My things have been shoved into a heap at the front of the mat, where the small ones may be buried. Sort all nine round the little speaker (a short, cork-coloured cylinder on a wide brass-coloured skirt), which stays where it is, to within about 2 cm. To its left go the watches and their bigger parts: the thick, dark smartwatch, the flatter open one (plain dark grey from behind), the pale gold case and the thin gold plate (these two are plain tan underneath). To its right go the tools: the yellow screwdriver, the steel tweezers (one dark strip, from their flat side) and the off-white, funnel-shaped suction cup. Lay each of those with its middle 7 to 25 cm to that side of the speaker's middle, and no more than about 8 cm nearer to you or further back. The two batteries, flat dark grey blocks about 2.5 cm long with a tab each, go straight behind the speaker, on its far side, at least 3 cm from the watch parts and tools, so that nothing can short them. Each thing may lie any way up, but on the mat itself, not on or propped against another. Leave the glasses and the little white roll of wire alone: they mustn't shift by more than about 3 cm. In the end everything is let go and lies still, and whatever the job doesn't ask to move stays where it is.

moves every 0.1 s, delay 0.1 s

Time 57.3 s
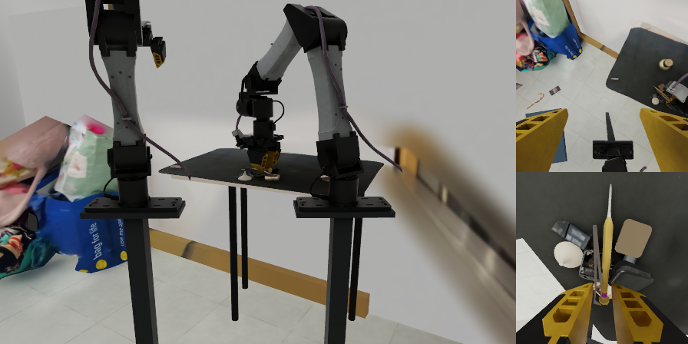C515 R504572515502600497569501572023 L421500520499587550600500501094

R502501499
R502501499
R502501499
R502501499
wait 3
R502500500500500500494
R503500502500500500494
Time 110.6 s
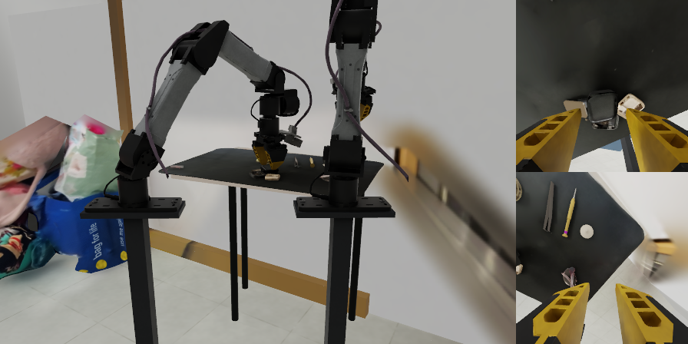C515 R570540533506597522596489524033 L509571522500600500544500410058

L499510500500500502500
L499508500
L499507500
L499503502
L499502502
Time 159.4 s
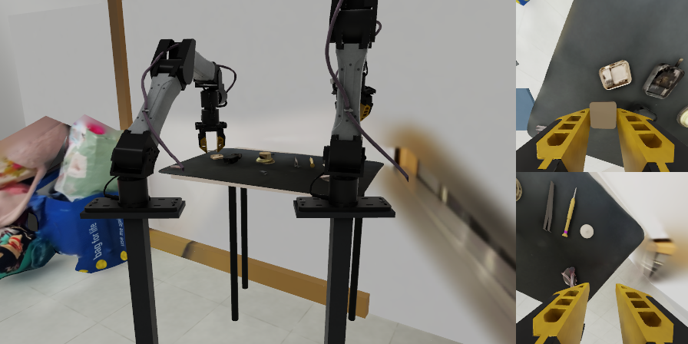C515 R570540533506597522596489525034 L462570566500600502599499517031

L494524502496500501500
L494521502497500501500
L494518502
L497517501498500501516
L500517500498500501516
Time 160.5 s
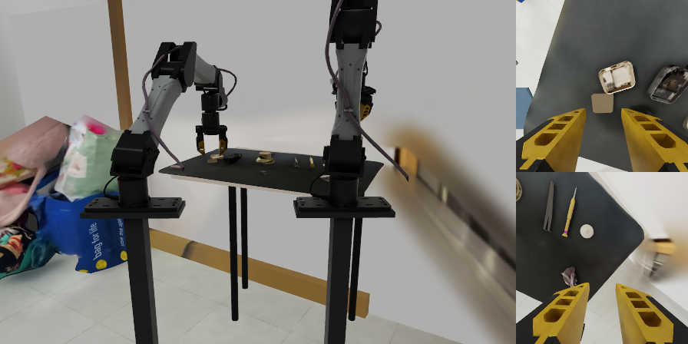C515 R570540533506597522596489525034 L462572566500600501599500517046

L499516498497500501500
L499511498
L499505499
L500501500
hold
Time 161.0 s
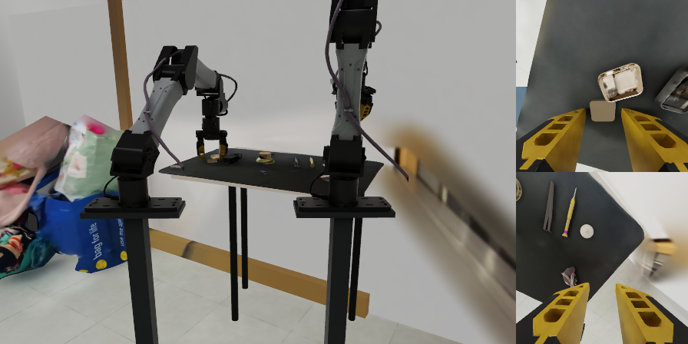C515 R570540533506597522596489525034 L462576566499600498599501517046

hold
R486504500500498500500 L500489500502500500500
R471507499500496501500 L500478500503500500500
R473508498 L500477500503500500500
R470508497500498501500 L499463501507501499500
R467508497500498501500 L499449502510502498500
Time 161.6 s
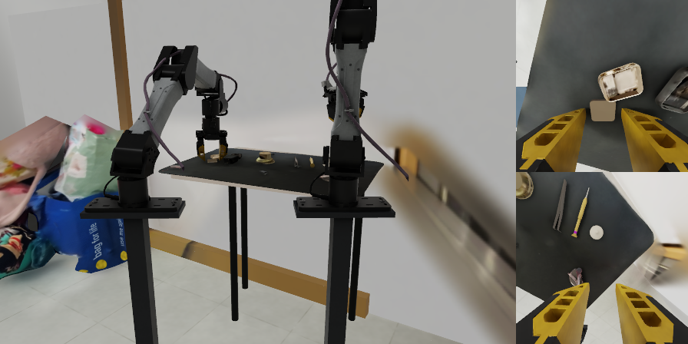C515 R563542533504598521595490529034 L462576565499600498599501517046

R458510496499497501500 L498435501513502497500
R471507497 L498444499511502498500
R473507497500500501500 L491453489508503499500
R469509497500499501500 L483462479505504501500
R460511495499497501500 L477462475505505501500
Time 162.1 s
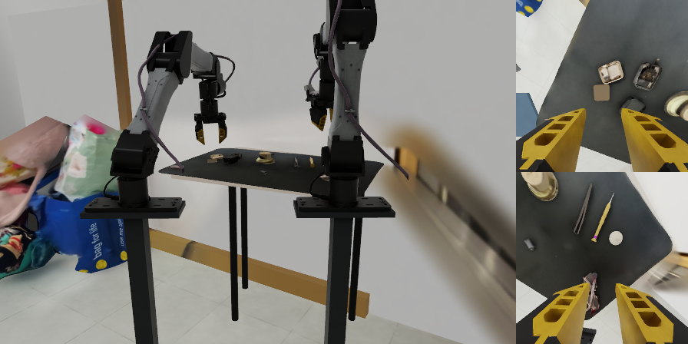C515 R549545532501598521593491535034 L462562565502600508599497515046

R472508496 L481464485506504500500
R473509497499499501495 L477466483507504501500
R469511497499499501495 L473472476507505501500
R460515495497497501500 L468474468506505502500
R473514495497499501500 L475475478506504501500
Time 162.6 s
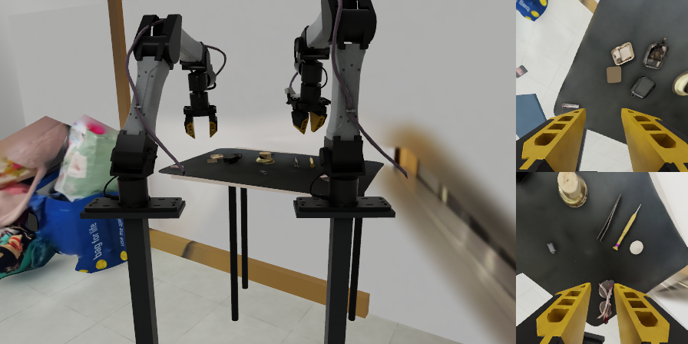C515 R535547531498598521590493542030 L454555556502599511599497510046

R474518496496499501500 L476474478506504502500
R470522496495499500500 L474477474506505502500
R460526495494497500500 L468476467506505503500
R473521495495499500500 L475477478506504502500
R476521497495499500500 L476477479506505502500
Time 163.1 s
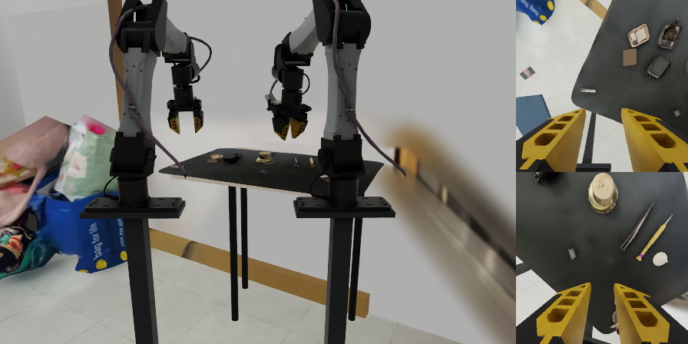C515 R521552530495598518588496548030 L445549546502599515600497506046

R476521498495499500500 L477482476505505503500
R471525497494497499500 L475483473505505503500
R474521498495498500500 L478481477506505503500
R480513501 L483484484505504502500
R483509503498500501500 L486487486504503502500
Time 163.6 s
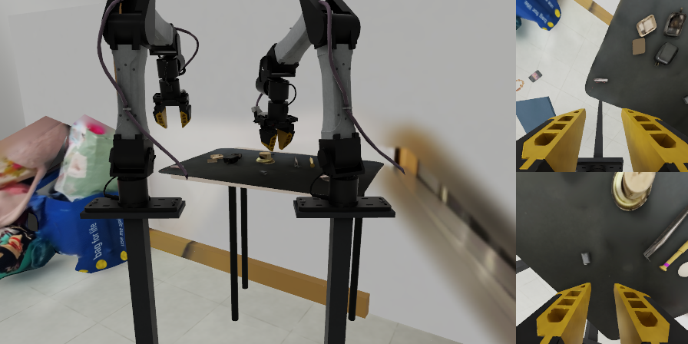C515 R513560528496599511585497552030 L437544538501598520600499501046

R484508504498500500500 L487490486503503502500
R485509504 L488490485503502502500
R486509503498499500500 L489489487504502502500
R487508503 L490489488504502501500
R487507503498499500500 L490490488503502501500
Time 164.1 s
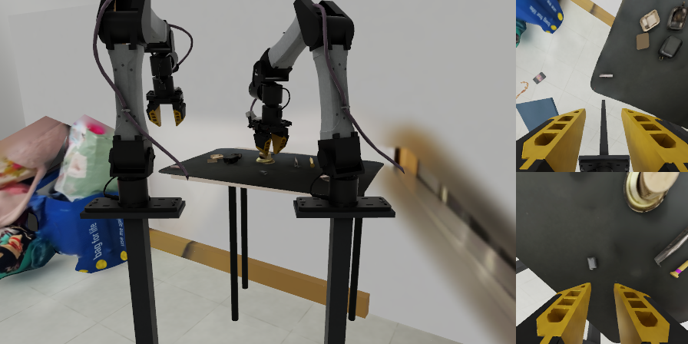C515 R509563528497600508585498553030 L434542535500598521600500498046

R487507503 L490490488503501501500
R488506503 L492491489503501501500
R491505502 L494492490
R493503503 L495493492
R493503504 L496494493
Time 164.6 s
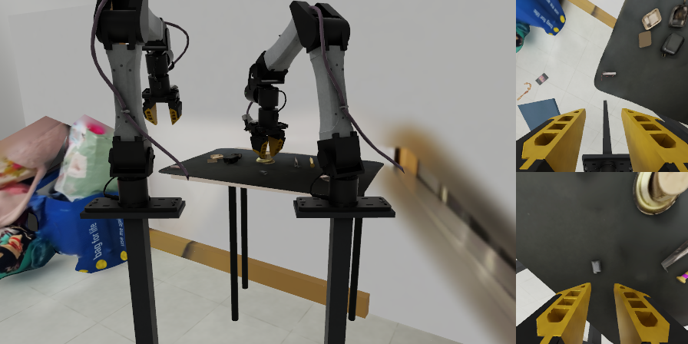C515 R507565528497600507584498554030 L432541533499597523600501497046

R493503504 L496494493
R494503503 L496494493
R495502502 L497494495
R497500501 L498497497
R498500501 L499500497
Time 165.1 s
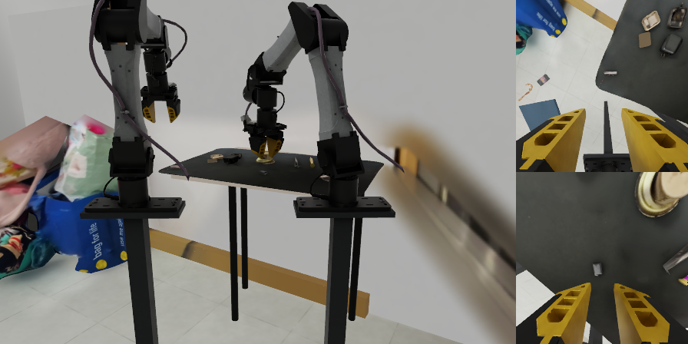C515 R505565529497600507584498554030 L431539532499597525600502497046

L500501498
hold
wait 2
R496505498498496499500
R492511495497493498500
R493516494495490497500
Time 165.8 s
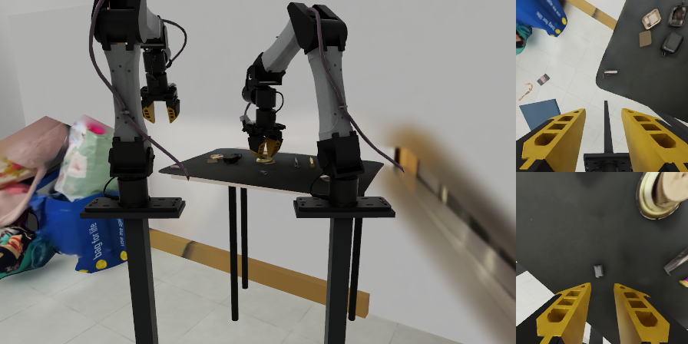C515 R504566529497600506584499554030 L431539531499597524600502497046

R496517494495488497500
R499516497496490498500
R500515498497492498500
R499510499498495499500
R500510498498496499500
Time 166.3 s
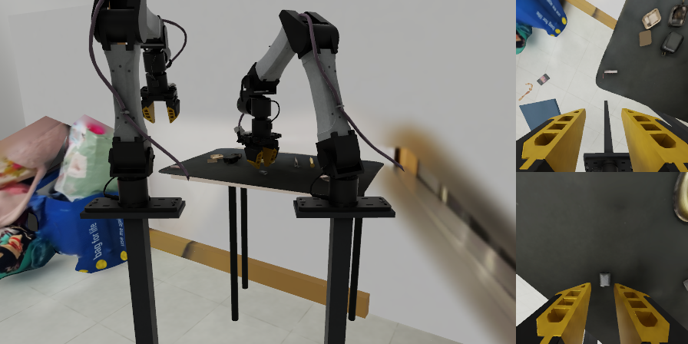C515 R503573527500600500578500562030 L431539531499597524600502497046

R500508499498497499500
R501509499498497499500
R501508498498498499500
R503508499
R504507500
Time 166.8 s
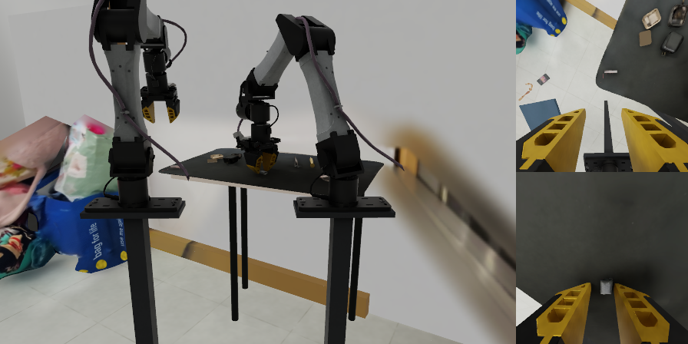C515 R502576527501600498578500563030 L431539531499597524600502497046

R506507500
R506506498498498499500
R506505497498498498500
R506504497498498499500
R506504497
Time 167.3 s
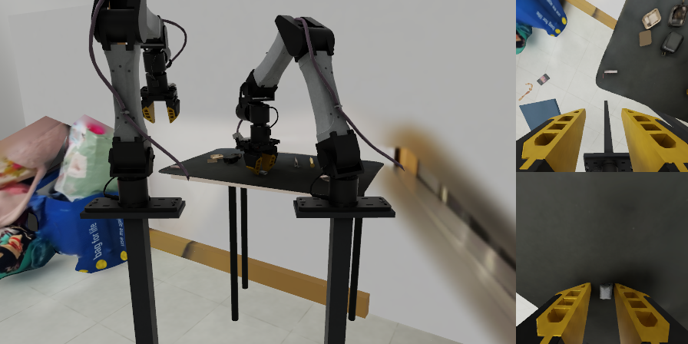C515 R502577528501600499577500564030 L431539531499597524600502497046

R506504497
R506504497
R505504497
R505504497
R505504497
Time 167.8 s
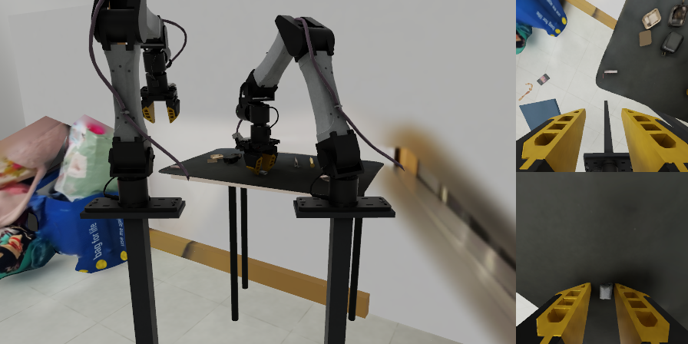C515 R502577528500600499576500565030 L431539531499597524600502497046

R505504497
R505503497
R505503497
R504503497
R504503497
R504503497
R504503497
R504503497
R504503497
R504502497499501498495
R504502497499501498495
R503502497499501499492
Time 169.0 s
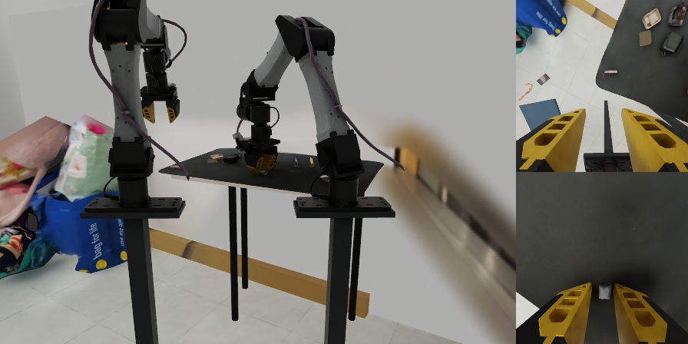C515 R502577528500600499576501565026 L431539531499597524600502497046

R502502497499501499492
R502498496499501499492
R502494496500501499492
R501486498502500501493
R500479499504500502494
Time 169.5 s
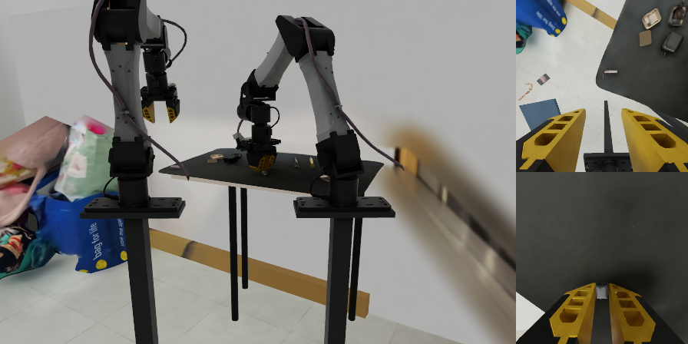C515 R503577528501600498576501565015 L431539531499597524600502497046

R499472500506500503495
R498464502508500505495
R496459506511501506506
R496458506512501506500
R497468505509501505500
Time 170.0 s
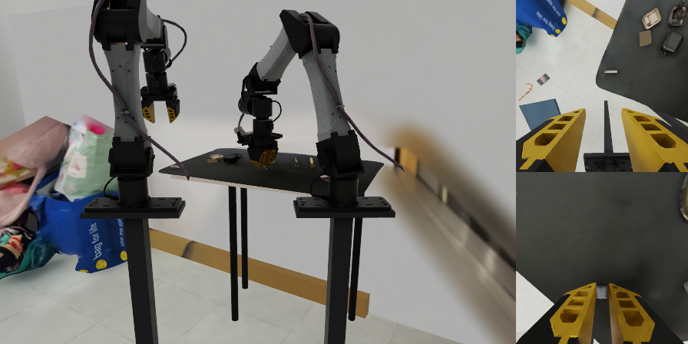C515 R503571527499600501576500565014 L431539531499597524600502497046

R498476503507500503500
R498483502505500503500
R498483502505500502500
R498483503505500503500
R497482504505501503500
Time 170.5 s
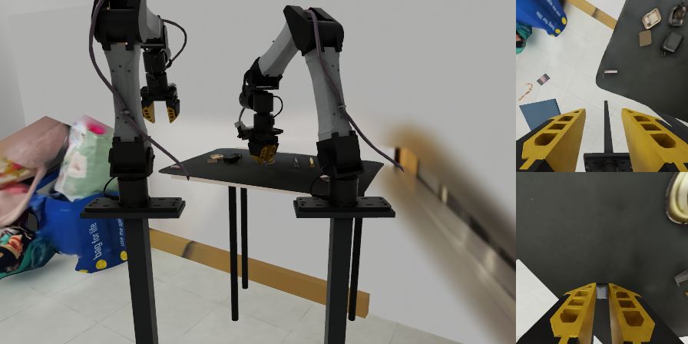C515 R503569527498600503576500565014 L431539531499597524600502497046

R497485503505500502500
R498491502503500501500
R499496501
hold
hold
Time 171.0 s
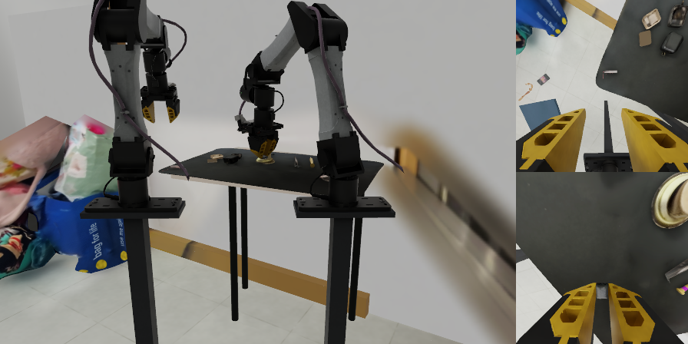C515 R503565527496600507576499565014 L431539531499597524600502497046

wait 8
R501496514502503501500
R503492527503506502500
R503491540505509503500
R506496547504510502500
R508505544501510501500
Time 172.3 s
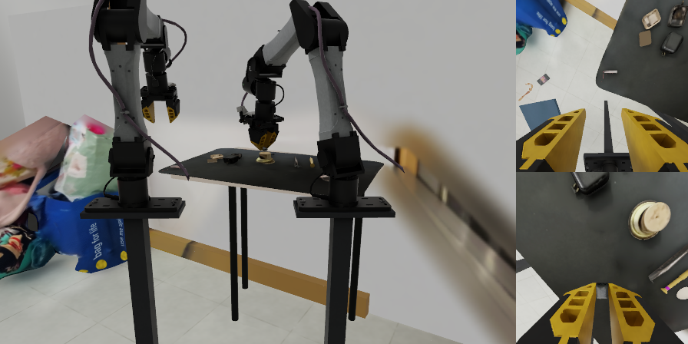C515 R503559536493599513580497560014 L431539531499597524600502497046

R508509543500510500500
R508509543500510501500
R507509545501511501500
R508510545501511501500
R508512546500511502500
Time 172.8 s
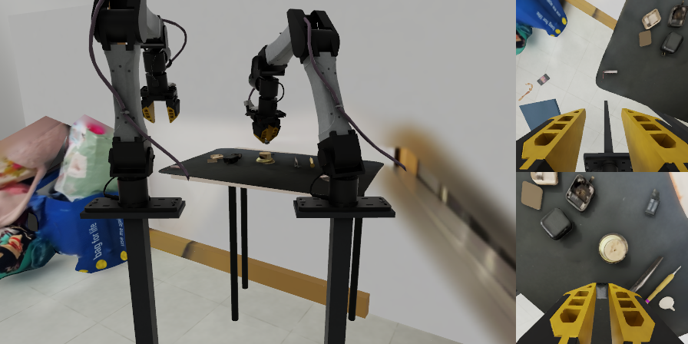C515 R505558554493598519587497549014 L431539531499597524600502497046

R509513546500511502500
R509518545500511502500
R508522544499511502500
R507524542498510502500
R506533531497509502500
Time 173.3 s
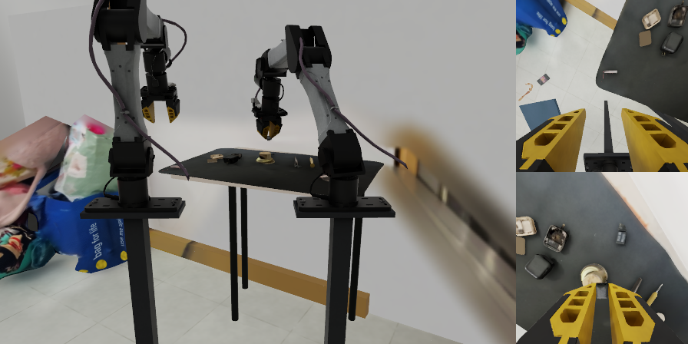C515 R508559573493597523593498536014 L431539531499597524600502497046

R505539520496508502500
R503540512496507502500
R501536511497506502500
R501529509497505502500
R502526507497503501500
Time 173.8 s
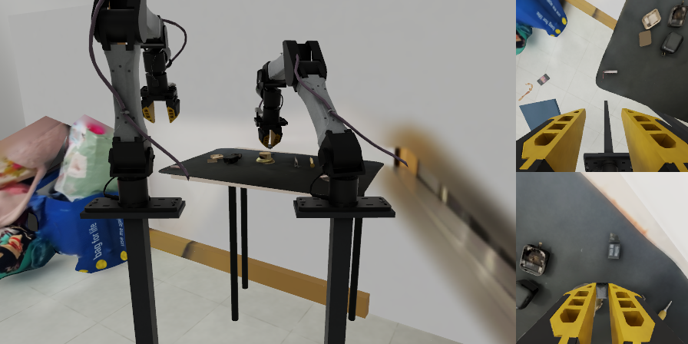C515 R509568579494598521596499528014 L431539531499597524600502497046

R501525506497502501500
R501525505497502501500
R502526504497501501500
R502525504497501501500
R502522503
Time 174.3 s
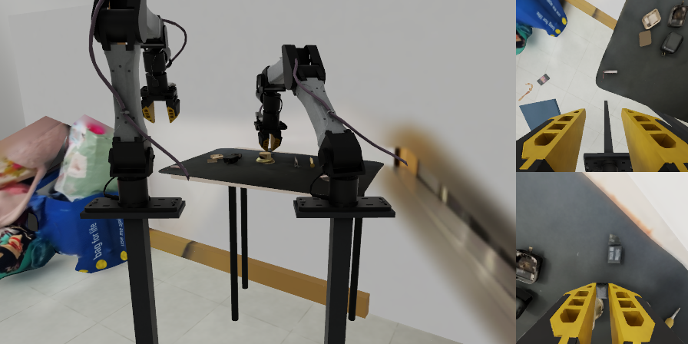C515 R509571580495598520596500526014 L431539531499597524600502497046

R502520503
R498519502498501501516
R496519501498501501516
R496519501498500501509
R497519500
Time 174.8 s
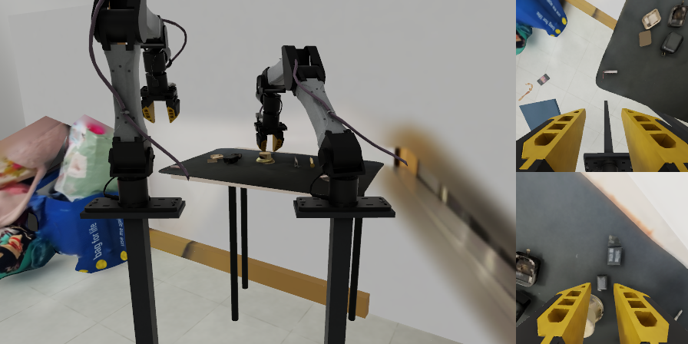C515 R509572580495598521597500526029 L431539531499597524600502497046

R497519500497500500500
R497519500497500500500
R498519500
R499519500497500500500
R499516499
R498509500
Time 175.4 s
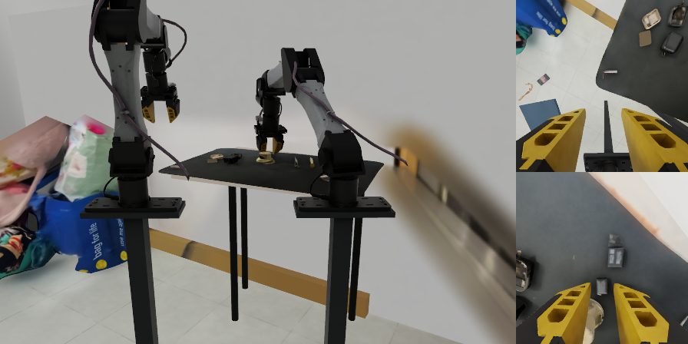C515 R509575580495598518597500525029 L431539531499597524600502497046

R498501502
R498499502
hold
hold
hold
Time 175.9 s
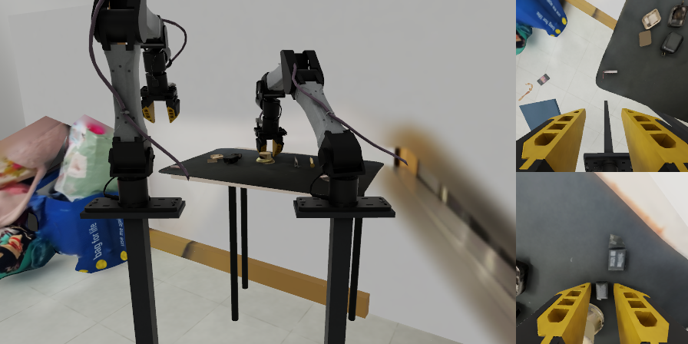C515 R509576580495598518597500525029 L431539531499597524600502497046

hold
R500488500502500501500
R500476500503500501500
R500455500507500502500
R499433500512500504500
R501413495514500504500
R502426494511500504500
R503431488508500503500
R507442474504499501500
R509437467505499501500
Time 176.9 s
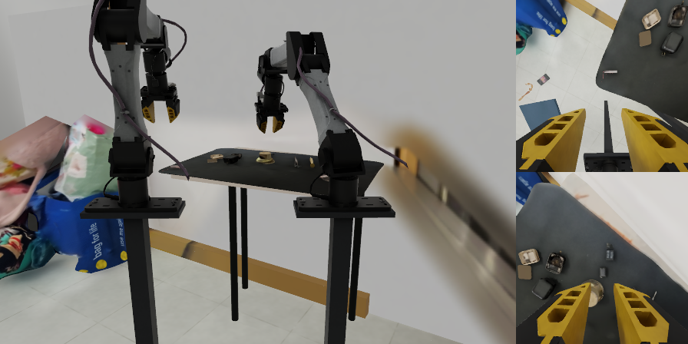C515 R509554580492595530597501525029 L431539531499597524600502497046

R509432467507500502500
R508436470507500502500
R506459478505500501500
R504482484
R503495487
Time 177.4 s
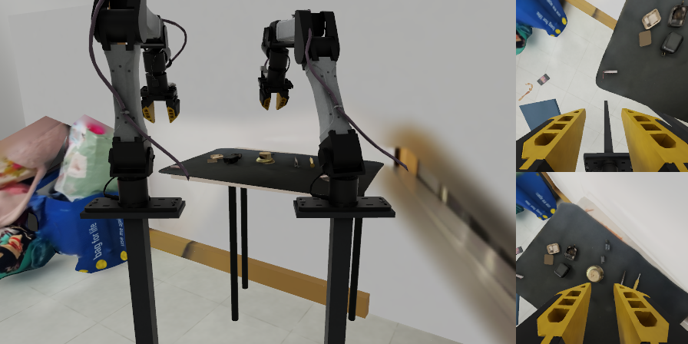C515 R512534572489592537597501525029 L431539531499597524600502497046

R502496489
R502494490
R502494490
R501492492
R501490495
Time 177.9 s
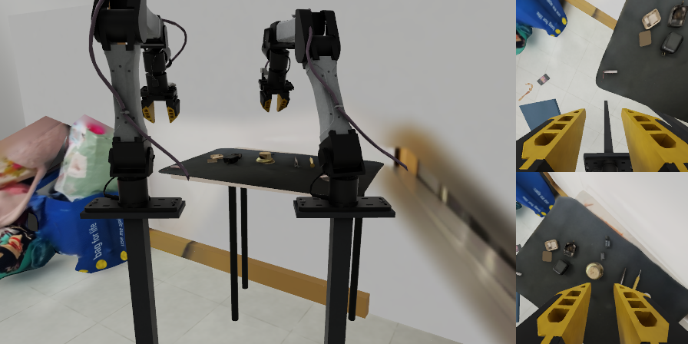C515 R512535570490593535597501525029 L431539531499597524600502497046

R500492497
R500498498
R499502499
R499503499
R500503499
R500502500
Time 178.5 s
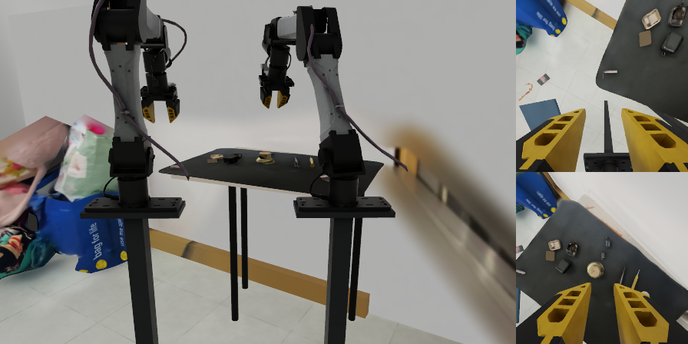C515 R512533569489592537597501525029 L431539531499597524600502497046

hold
hold
hold
hold
hold
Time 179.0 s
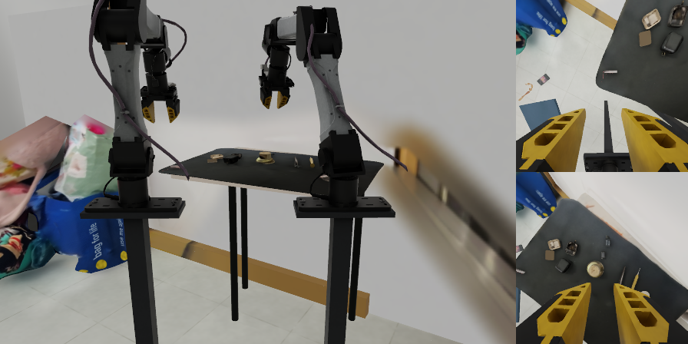C515 R512533569490593536597501525029 L431539531499597524600502497046

hold
hold
hold
hold
hold
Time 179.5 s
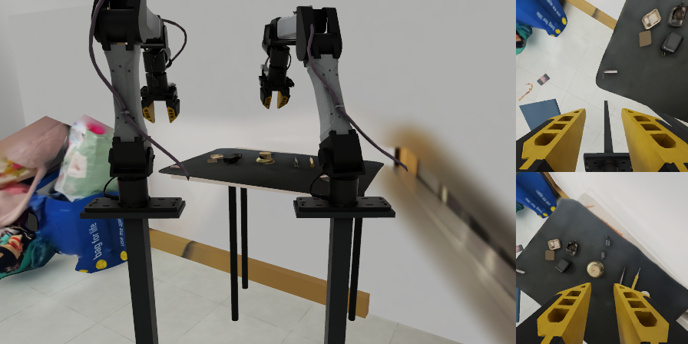C515 R512533569490593536597501525029 L431539531499597524600502497046

hold
hold
hold
hold
hold
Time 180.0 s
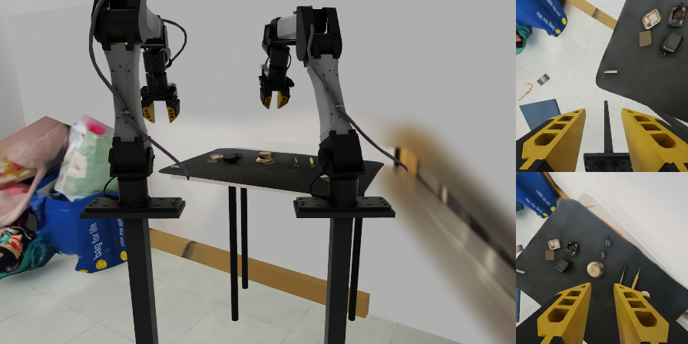C515 R512533569490593536597501525029 L431539531499597524600502497046

done
